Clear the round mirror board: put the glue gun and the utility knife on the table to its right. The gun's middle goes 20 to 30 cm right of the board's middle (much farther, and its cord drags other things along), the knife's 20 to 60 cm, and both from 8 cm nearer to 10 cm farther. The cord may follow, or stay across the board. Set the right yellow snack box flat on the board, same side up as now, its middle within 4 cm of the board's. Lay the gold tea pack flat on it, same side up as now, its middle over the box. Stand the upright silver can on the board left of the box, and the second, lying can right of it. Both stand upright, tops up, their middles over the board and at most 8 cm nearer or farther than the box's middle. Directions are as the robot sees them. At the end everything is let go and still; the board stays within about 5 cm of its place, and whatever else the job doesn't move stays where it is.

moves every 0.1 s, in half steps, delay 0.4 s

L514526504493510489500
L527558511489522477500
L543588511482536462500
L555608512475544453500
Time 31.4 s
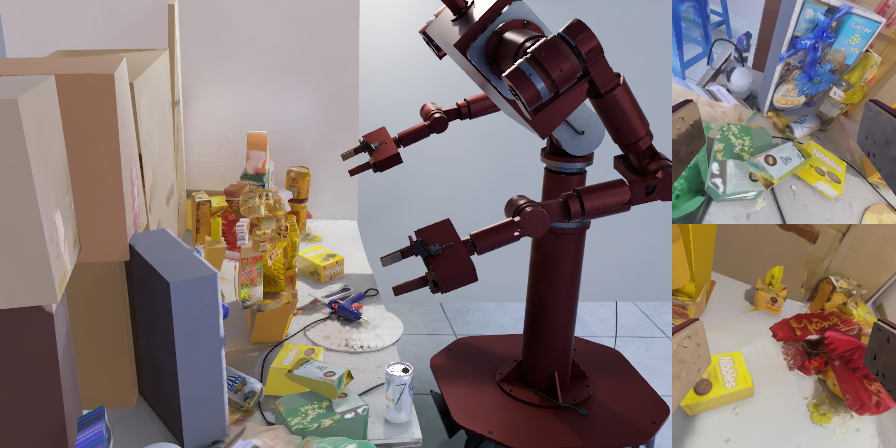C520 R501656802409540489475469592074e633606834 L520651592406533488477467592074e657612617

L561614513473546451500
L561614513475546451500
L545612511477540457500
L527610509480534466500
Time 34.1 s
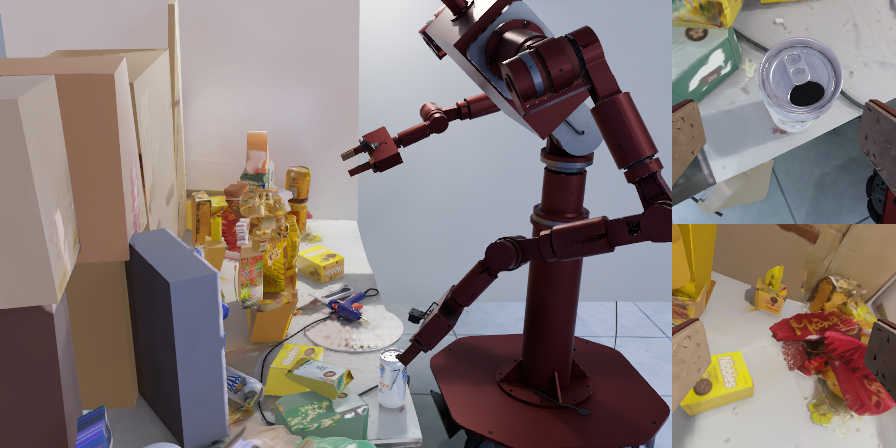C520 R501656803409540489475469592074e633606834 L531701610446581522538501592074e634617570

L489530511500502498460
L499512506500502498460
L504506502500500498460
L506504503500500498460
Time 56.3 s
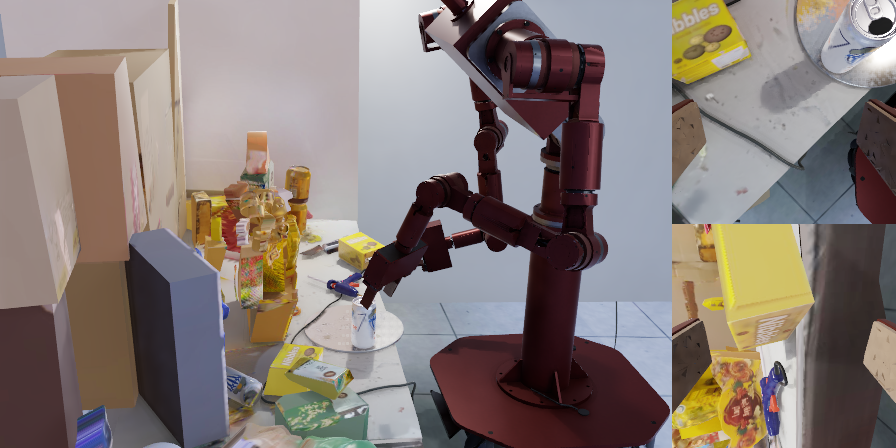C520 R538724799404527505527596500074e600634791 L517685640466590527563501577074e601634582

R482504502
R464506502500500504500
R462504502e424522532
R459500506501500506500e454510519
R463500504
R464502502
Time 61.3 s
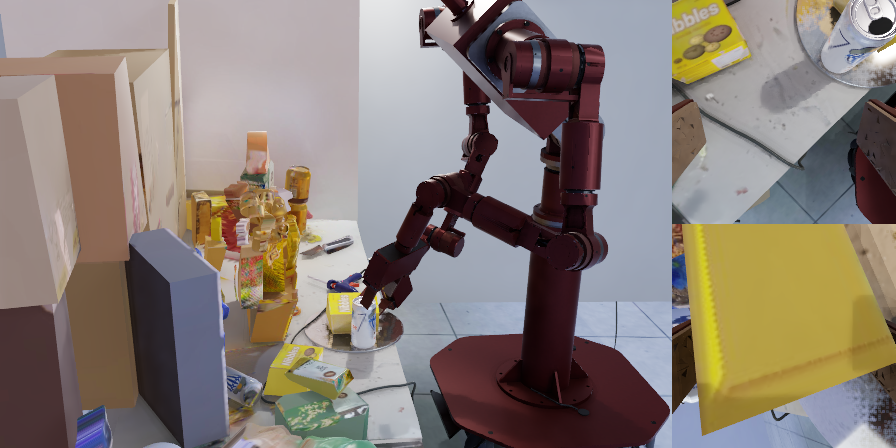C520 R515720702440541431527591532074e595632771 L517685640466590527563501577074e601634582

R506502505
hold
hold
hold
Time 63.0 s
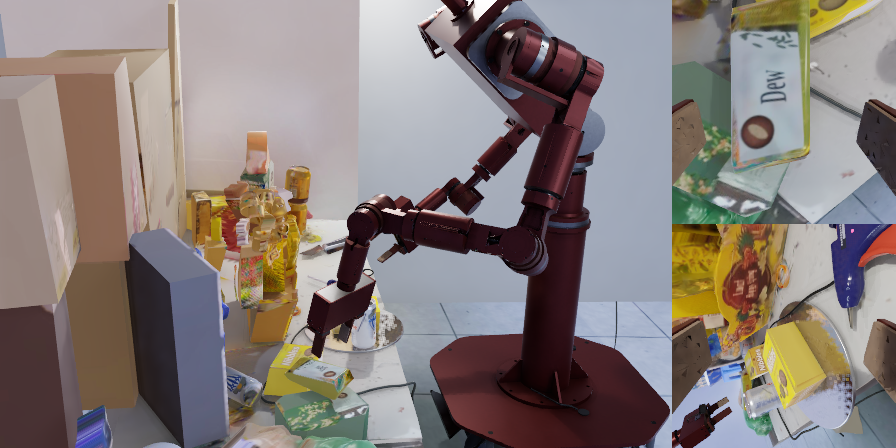C520 R520697756423548458542588523074e630617791 L491698603479596516563501578074e576627572

R501498508
hold
hold
hold
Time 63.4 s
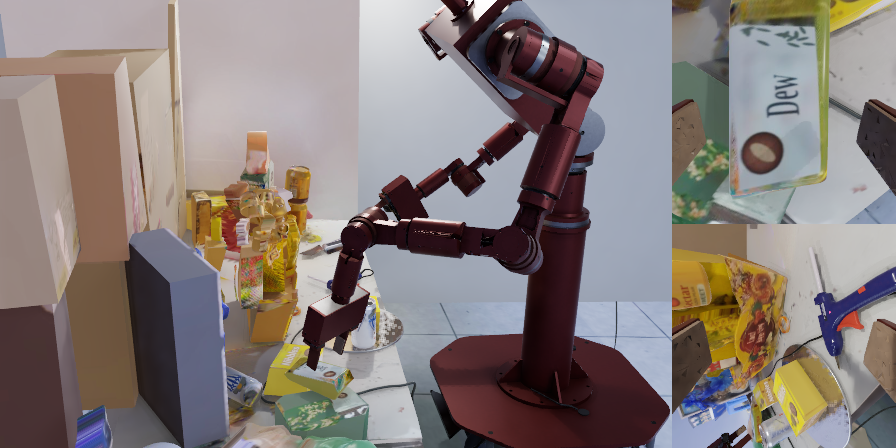C520 R520691771420551468547586520074e636612796 L490702604479596516563501578074e574628573

L498520500
L496540500
L496540504
L493536505
L491536507
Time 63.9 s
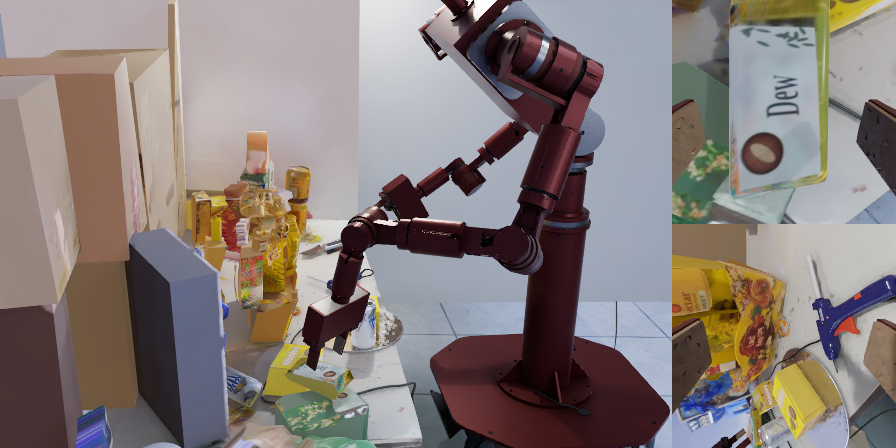C520 R520691772420551469547586520074e636611796 L489703605478596517563501578074e574628574

L493536505
L498520504500502498495
L500504502500502500495
L498498500500500500493
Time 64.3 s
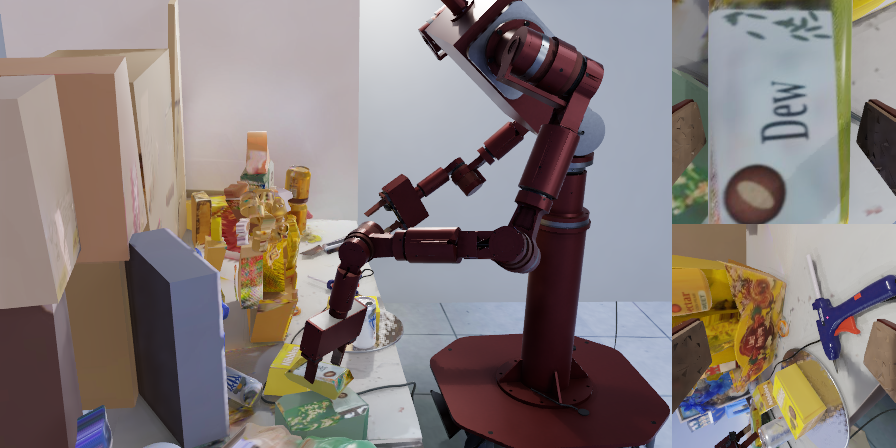C520 R520691772420551469547586520074e636611796 L488711605479596517563501578074e573629576

L500500500500500500495
L500500500500500500493
L500500500500500500495
L500500500500500500493
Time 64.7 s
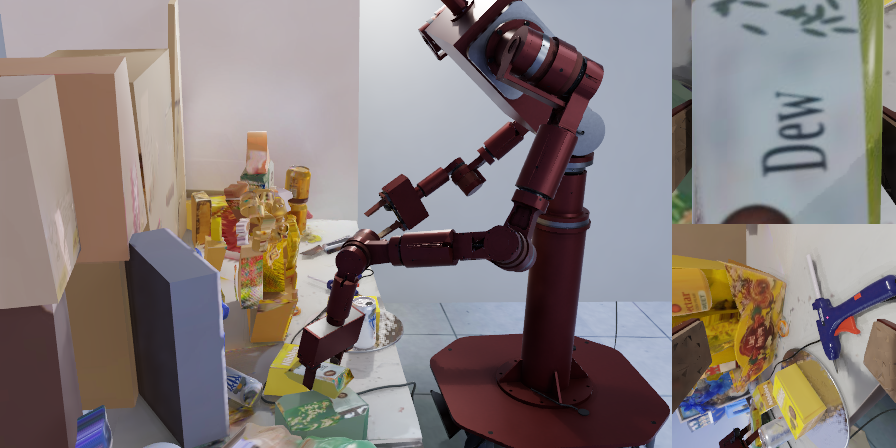C520 R520691772420551469547586520074e636611796 L488715606479596517564501577068e571629578

L500500500500500500495
L500500500500500500495
L500500500500500500507
hold
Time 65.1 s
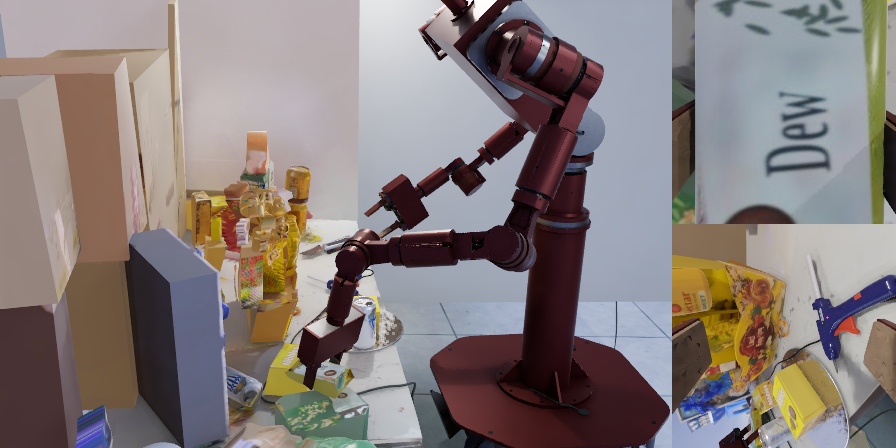C520 R520691772420551469547586520074e636611796 L488715606479596517564501577066e571629578

hold
hold
L504474504
L507446509
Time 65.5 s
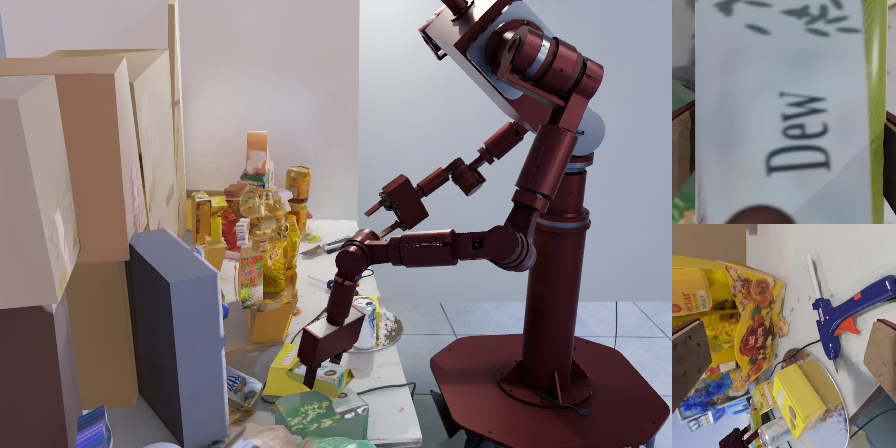C520 R520691772420551469547586520074e636611796 L488715606479596517564501577066e571629578

L515422530500494500500
L521406551500488500500
L526434589500476502500
L527466622502466504500
L533478638504464504500
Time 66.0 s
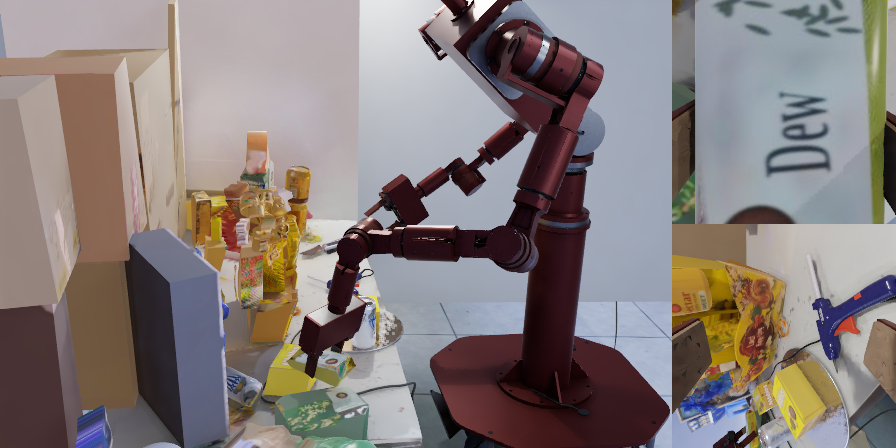C520 R520691772420551469547586520074e636611796 L489706608479596517563501577066e572630578

L529478636502462504500
L529482638502466504500
L527484642502470504500
L523492641502474504500
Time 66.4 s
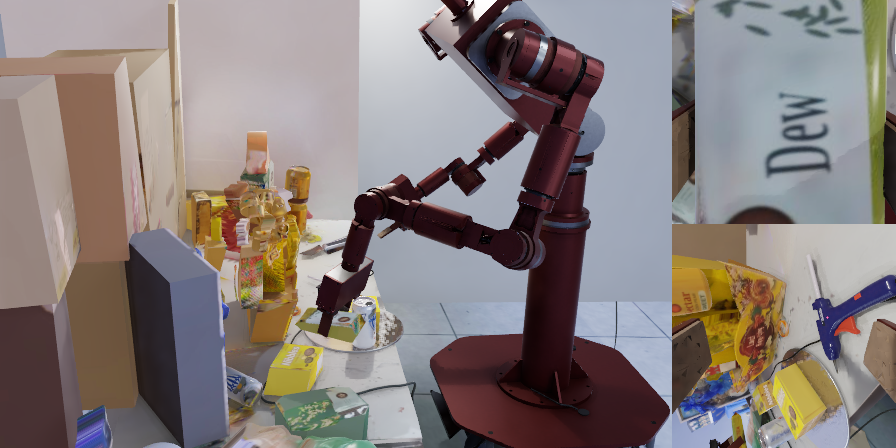C520 R520691772420551469547586520074e636611796 L495693632473596511541501591066e576634591

L519500641502478502500
L519504641500482502500
L517506639500484502500
L513528618502486502500e472474569
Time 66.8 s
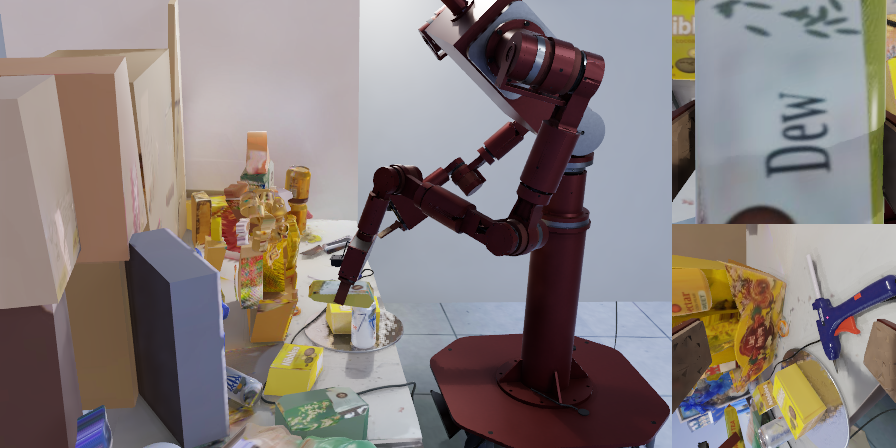C520 R520691772420551469547586520074e636611796 L500690659468595506520501598066e578637613

L512554592500488502500e469476547
L505574545
L501588512
L500570500
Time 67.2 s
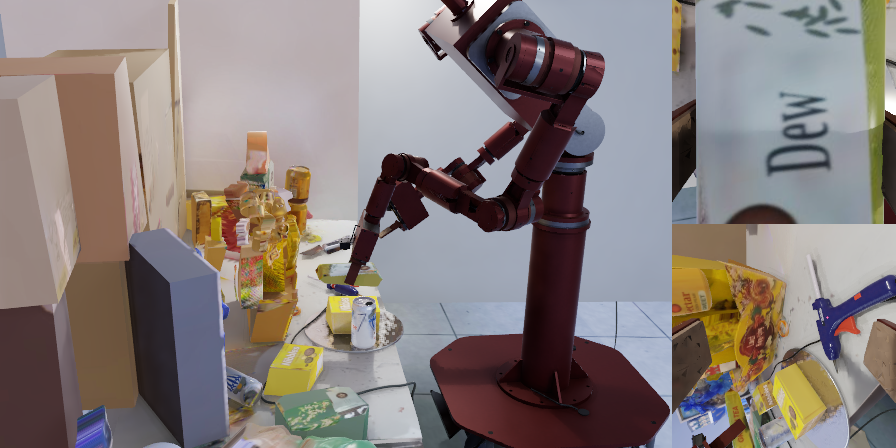C520 R520691772420551469547586520074e636611796 L504693692466594502504499600066e577633636

L500548500e477496489
L500522502502502500514e477498487
L498504498500502500509
L500500498
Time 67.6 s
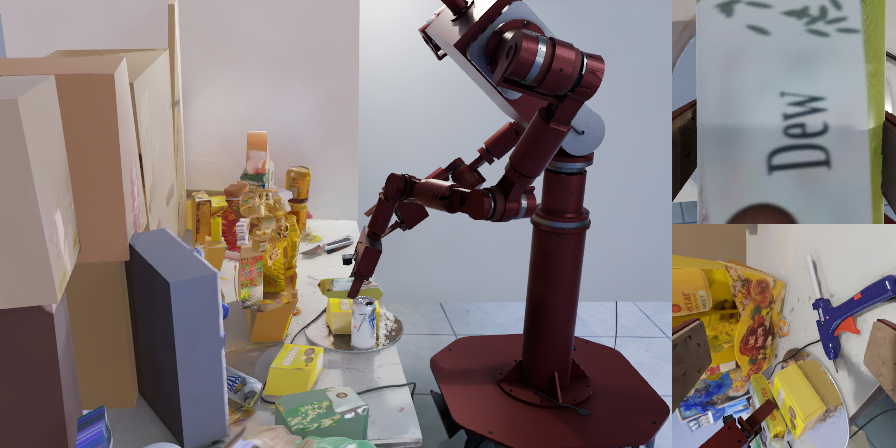C520 R520691772420551469547586520074e636611796 L505709697466594500501501600066e573631641

hold
hold
hold
hold
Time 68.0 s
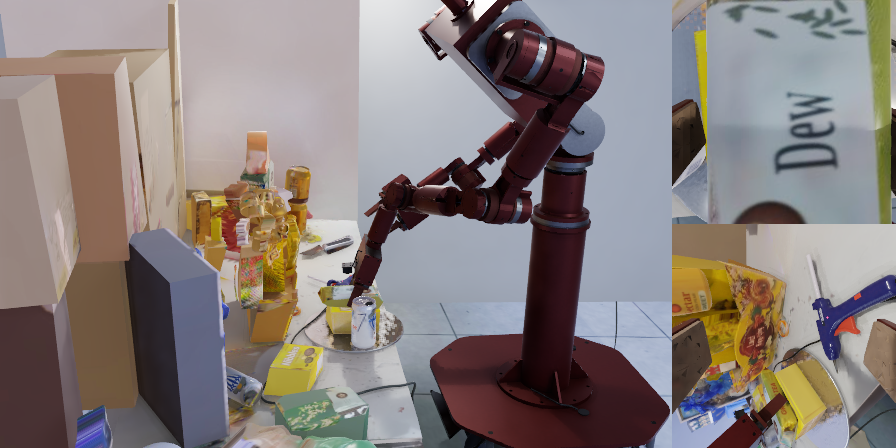C520 R520691772420551469547586520074e636611796 L505713698466594501501500600074e570630640

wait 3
L500462504
L499424508
L497406490
L493394473500504502500e476506459
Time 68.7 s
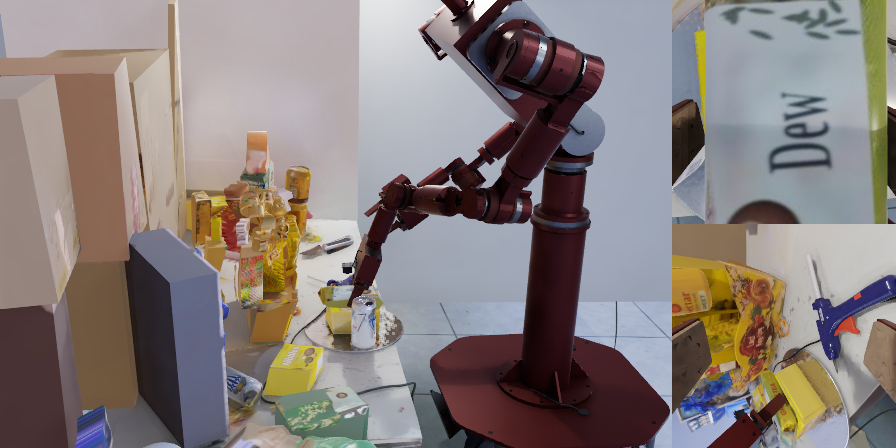C520 R520691772420551469547586520074e636611796 L505713698466594501501500600074e570630639

L482432426499512508500e480518409
L473472382499520512500
L471492360497520510500
L471498360497520510500
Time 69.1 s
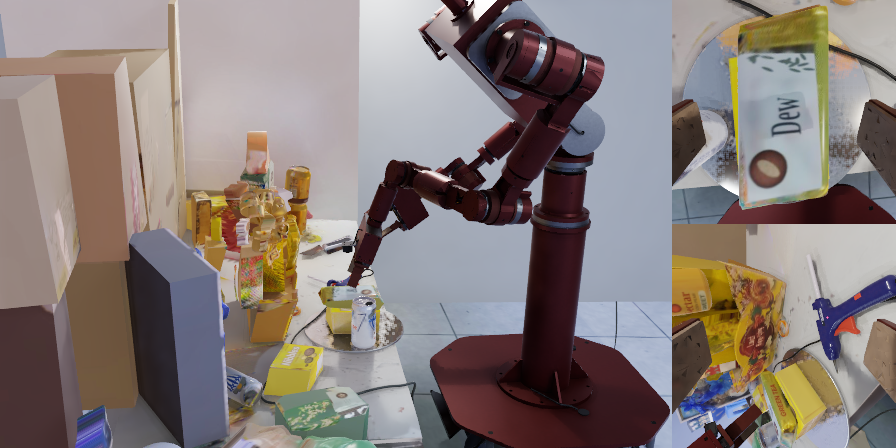C520 R520691772420551469547586520074e636611796 L505696697466594501502499600074e570631635

L469498362499520512500
L469498364499520512500
L454510370499518512500e524480388
L439522377499518510500e517474405
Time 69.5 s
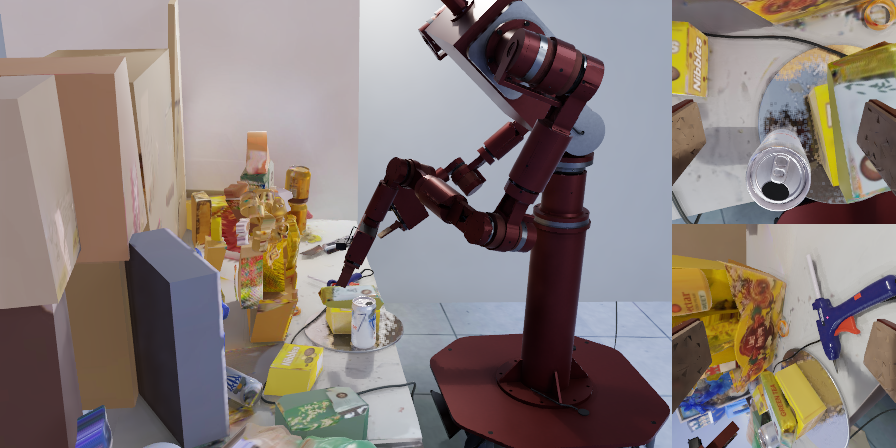C520 R520691772420551469547586520074e636611796 L498689669458591506519502598074e570634608

L426534391499516508500
L413542400499514508500
L408544405499514510500
L410544407499514510500
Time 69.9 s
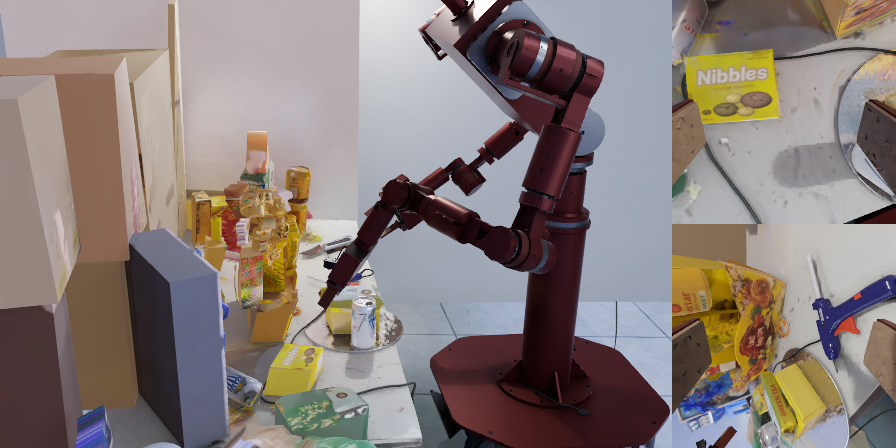C520 R520691772420551469547586520074e636611796 L490690645452587512532505595074e573632585

L411550418499512508500
L409556430499510506500
L433554466500506504500
L454546501
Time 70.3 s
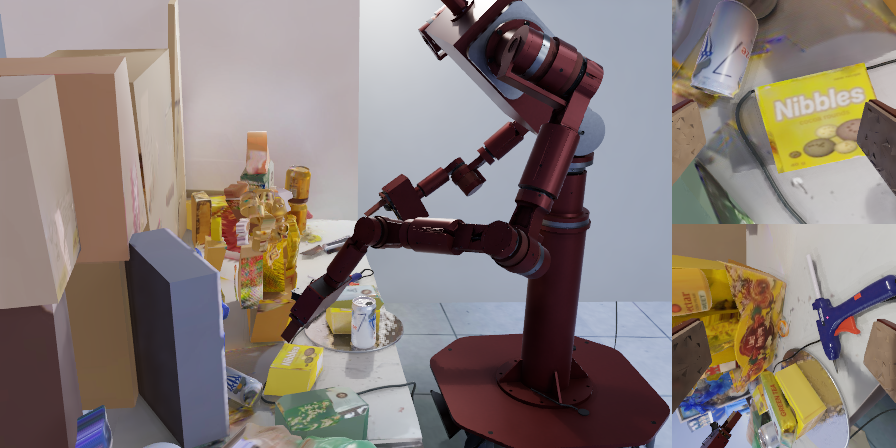C520 R520691772420551469547586520074e636611796 L471699623448584517543508590074e568625573

L479526508
L494504503
hold
hold
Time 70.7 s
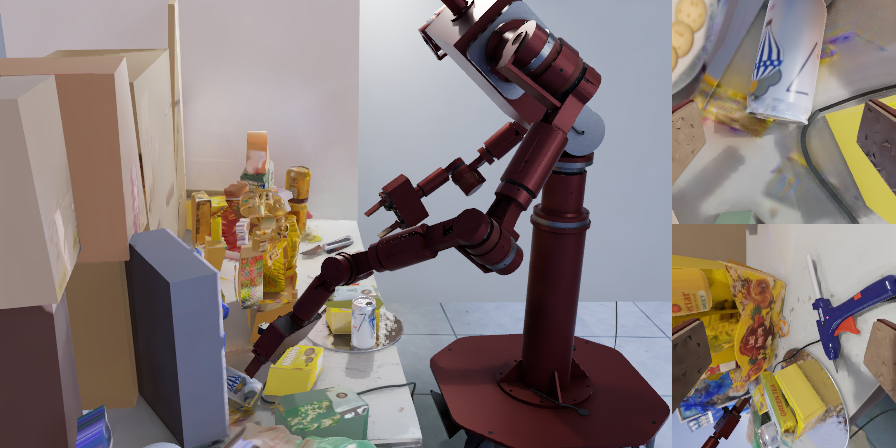C520 R520691772420551469547586520074e636611796 L455713612446582520548511587074e556621575

L491522493498506496500
L485544486495514489500
L481542494497506494500
L473532509
L478536514
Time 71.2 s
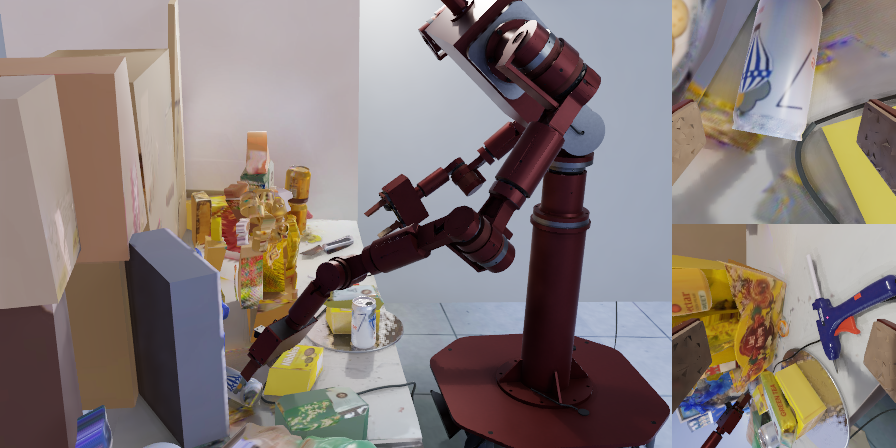C520 R520691772420551469547586520074e636611796 L454715612447583520550511586074e553621580

L483530510500496502500
L490516517
L494508513507498495500e463480542
L493504505e472484515
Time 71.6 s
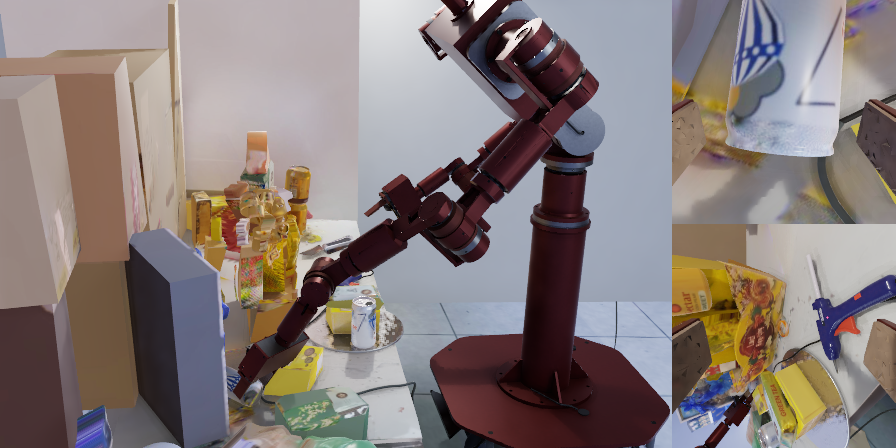C520 R520691772420551469547586520074e636611796 L450724610451585520555512583074e542618591

L495504508e483492504
L497502508
hold
hold
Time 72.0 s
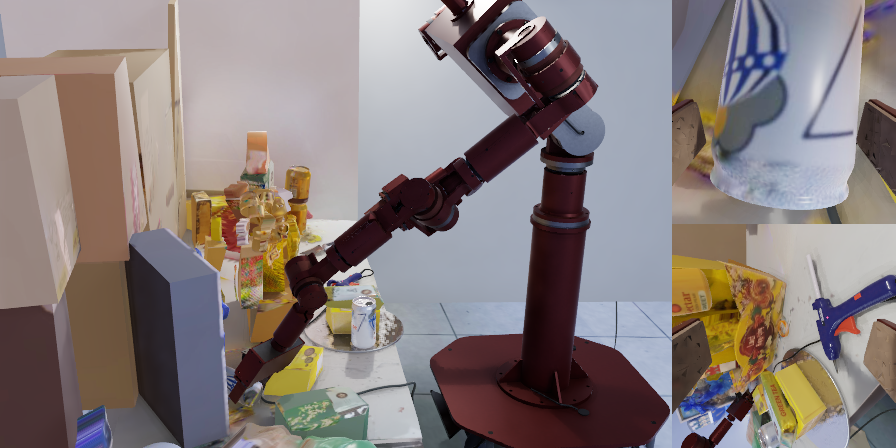C520 R520691772420551469547586520074e636611796 L448727611451585520553512584074e535616607

hold
hold
L500500500500500500460
L500500500500500500460
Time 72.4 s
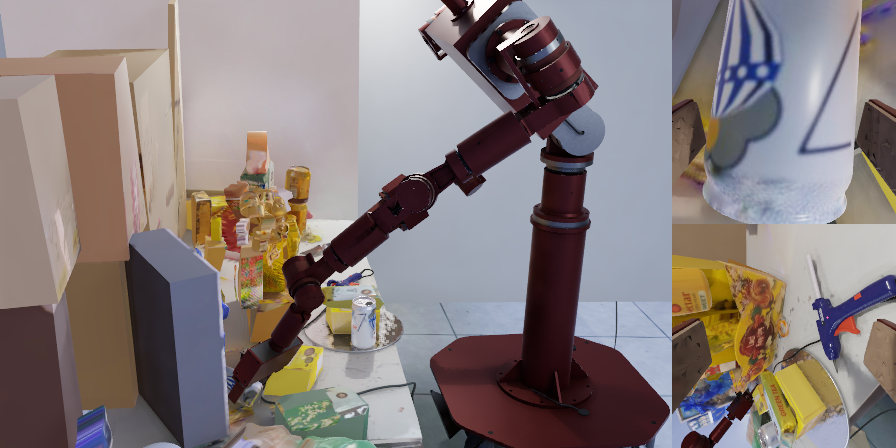C520 R520691772420551469547586520074e636611796 L447727612451585521554511583074e533615607

L500502500500500500460
L500502500500500500460
L500500500500500500460
L496486483
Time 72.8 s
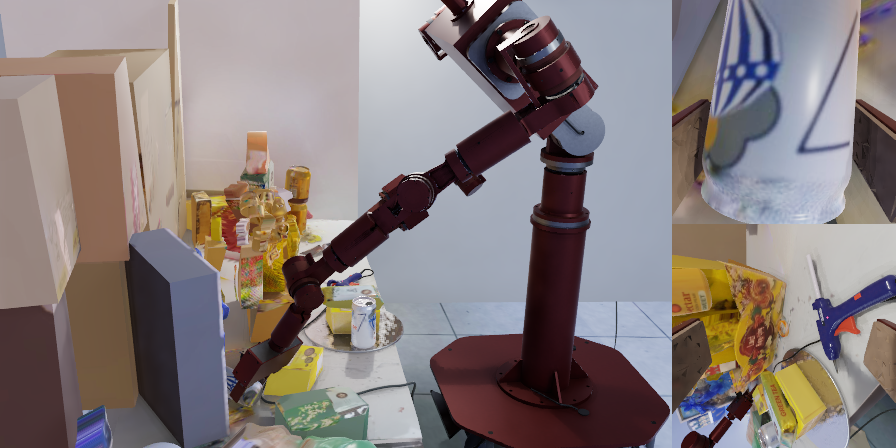C520 R520691772420551469547586520074e636611796 L447727612451585521554511583060e533615607

L505482494
L513494508e561542460
L532494522e560532434
L526466499
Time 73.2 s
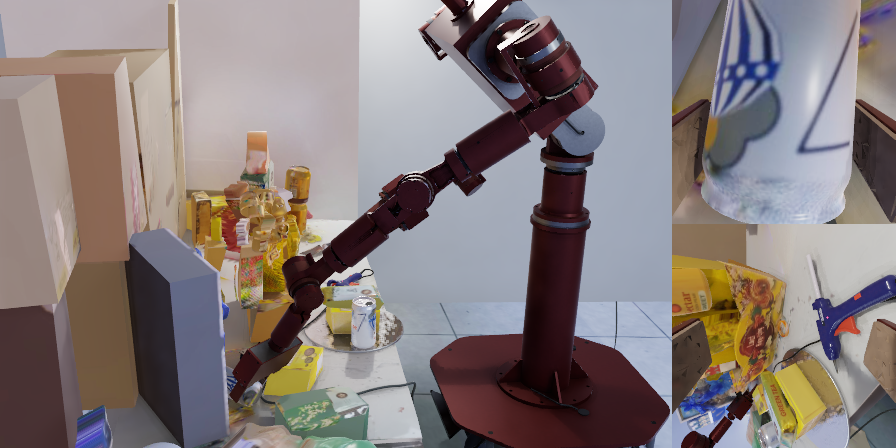C520 R520691772420551469547586520074e636611796 L447727612451585521554510584060e534615606

L522450486
L522458480
L517462490
L507478493
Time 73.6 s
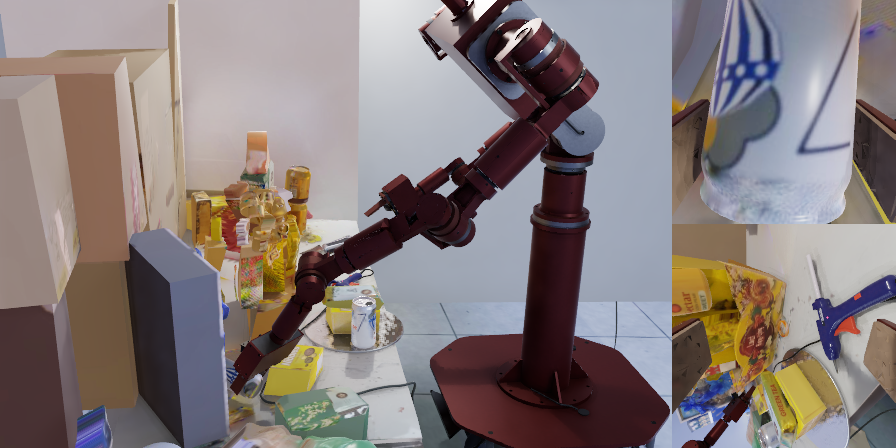C520 R520691772420551469547586520074e636611796 L448721613451584521553509584060e544621596

L500496496
hold
hold
hold
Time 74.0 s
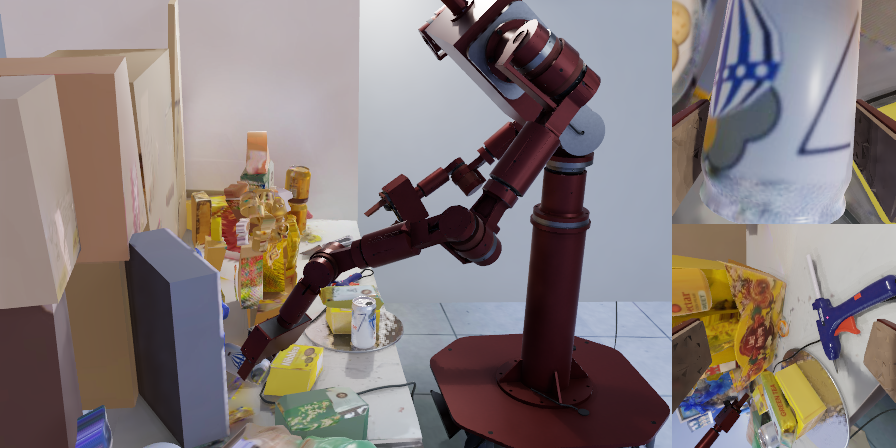C520 R520691772420551469547586520074e636611796 L452712611451585521554510584060e552622583

hold
L523478511491514505490
L546456523485526512490
L571434534476540517490
L592418540470550521490
L597418549465554524490
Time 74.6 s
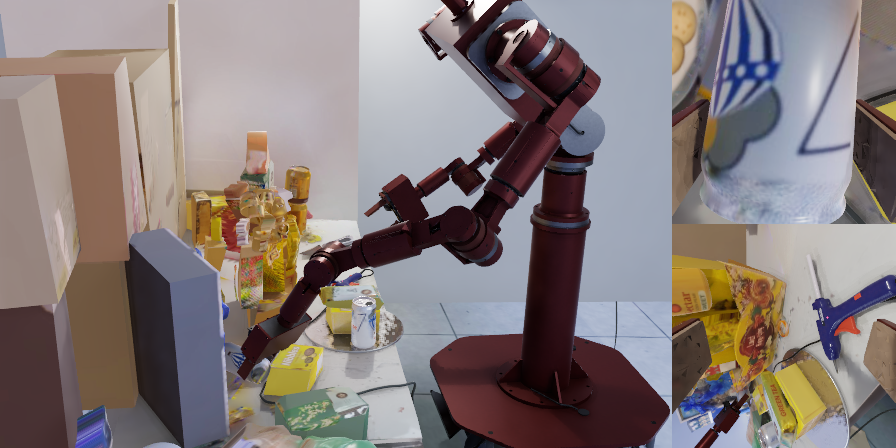C520 R520691772420551469547586520074e636611796 L453711611451584521556512582060e554622580

L594424557463556524490
L582438574457558525490
L570452590451560529490
L564462596451560529490
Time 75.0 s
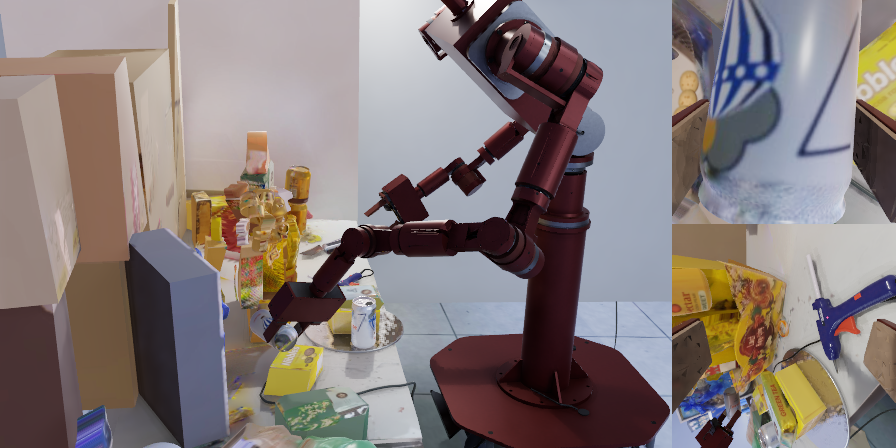C520 R520691772420551469547586520074e636611796 L468695620445581521574535557060e568623569

L559462599451560529490
L559462601451560529490
L559462601453558529490
L554466609451558529490e479526566
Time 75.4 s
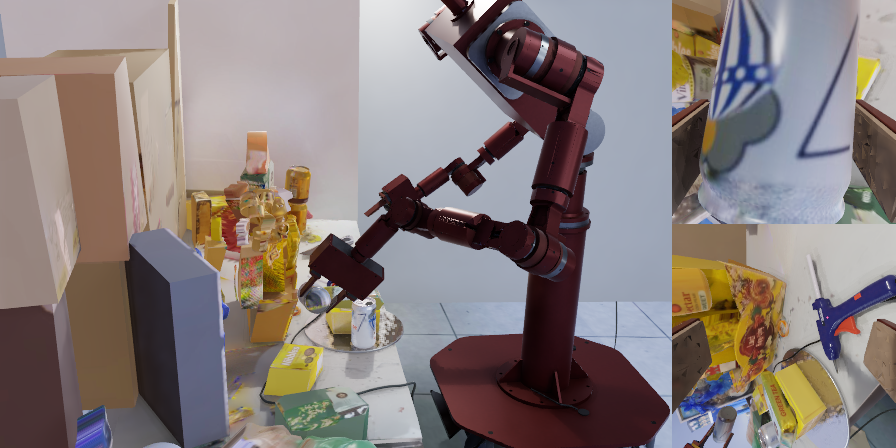C520 R520691772420551469547586520074e636611796 L485683637439576520578562503060e575624567

L552470616449556529490e475528584
L538484629455548525490
L525496636457542523490
L519500641457538523490
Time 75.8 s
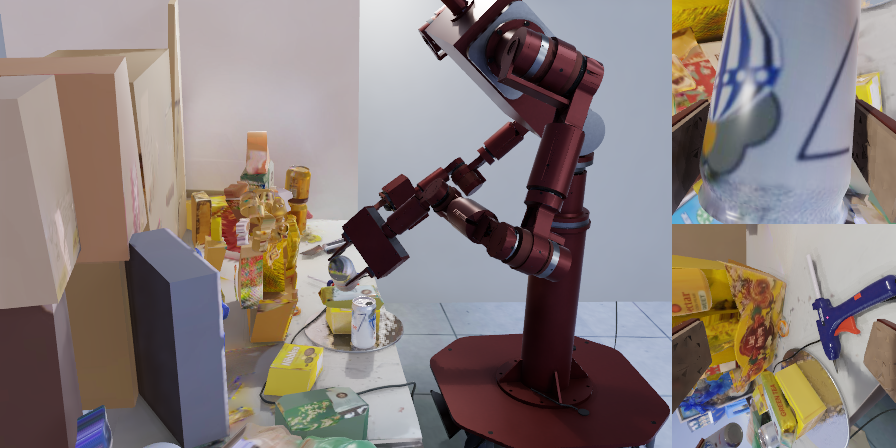C520 R520691772420551469547586520074e636611796 L500674662431569521546564438061e570628579

L514502644459534522490
L514504642460534520490
L515504640460534520490e493480638
L511534616466528516490e513484616
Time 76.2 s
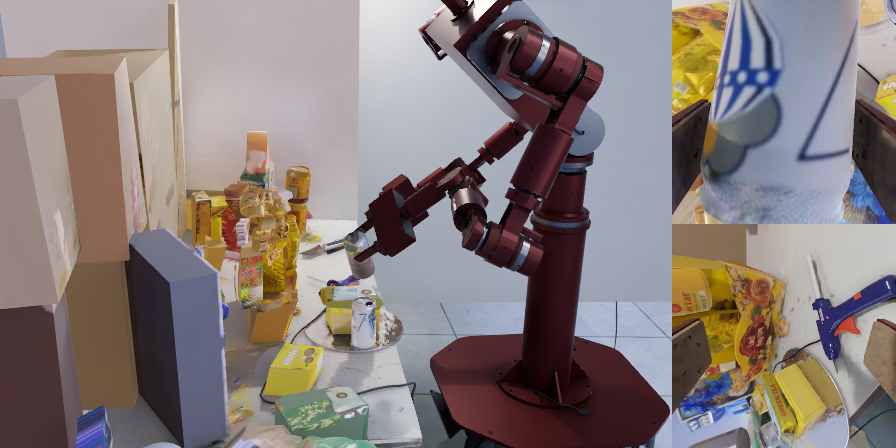C520 R520691772420551469547586520074e636611796 L507673691426564522509542410061e563631603

L508564587476522513490
L503584545489512507490
L497594508
L498600498
